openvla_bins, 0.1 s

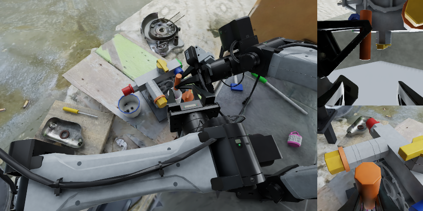R 62 -66 448, -89 28 36, -12 -91 40, 16. L 60 -34 366, -16 -75 65, -98 18 -4, 55. Camera 692, 0 -39 -92

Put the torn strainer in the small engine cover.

128 129 128 128 128 128 0 128 128 128 128 128 127 145
